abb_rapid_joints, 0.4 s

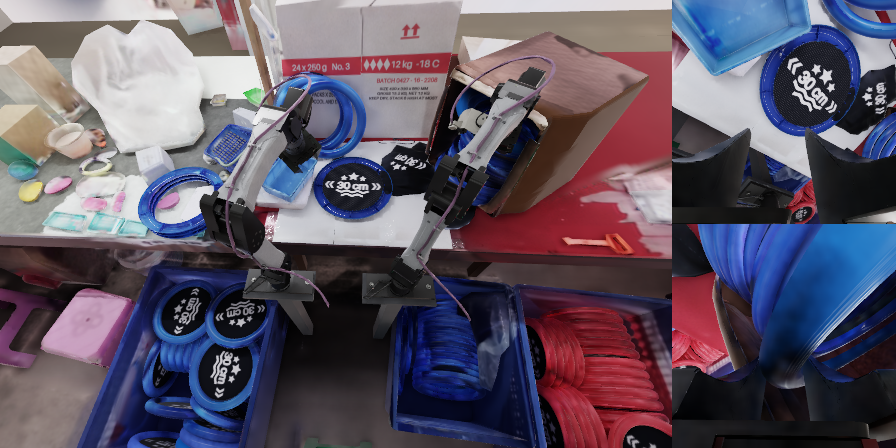R joints -36 107 121 -76 -4 -103, 345 -472 268, 42 -22 -88, 82 -33 47, 35. L joints -17 79 89 -72 -13 -60, 292 107 247, 50 8 -86, 64 -71 30, 57. Camera -299 -40 866, 52 6 -85, 5 -100 -4
T_ROB_R: MoveAbsJ [-36.4,107.2,120.9,-75.6,-4.0,-102.8], vmax, fine, tool0;
T_ROB_R: g_MoveTo 35.3;
T_ROB_L: MoveAbsJ [-17.4,79.5,89.2,-71.8,-13.1,-60.1], vmax, fine, tool0;
T_ROB_L: g_MoveTo 56.9;

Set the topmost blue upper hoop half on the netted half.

T_ROB_R: MoveAbsJ [-36.2,106.0,119.9,-75.2,-3.7,-101.7], vmax, fine, tool0;
T_ROB_R: g_MoveTo 0.0;
T_ROB_L: g_MoveTo 56.3;
